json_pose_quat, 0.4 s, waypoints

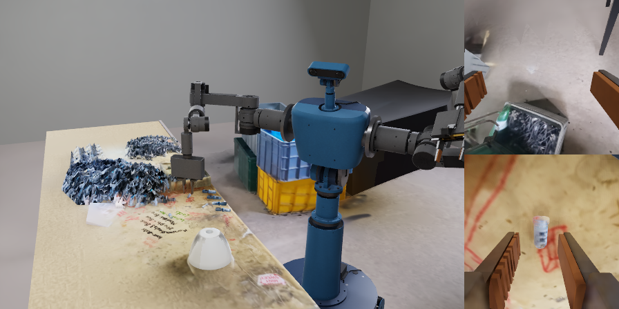R 409 -464 32, 0 0 -100, -28 96 0, 24. L 371 488 361, 67 0 -74, -38 -86 -35, 68. Base. Camera 1740 611 815, -79 -51 -34, -54 84 0
{"right": {"position": [0.409, -0.464, 0.032], "rotation": [0.002, -0.142, 0.990, -0.001], "gripper": 0.024}, "left": {"position": [0.371, 0.488, 0.361], "rotation": [0.096, -0.899, 0.249, -0.346], "gripper": 0.068}, "base": [0.000, 0.000, 0.000]}

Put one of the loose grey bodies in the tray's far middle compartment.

{"right": {"position": [0.410, -0.462, 0.017], "rotation": [0.001, -0.138, 0.990, -0.001], "gripper": 0.021}}
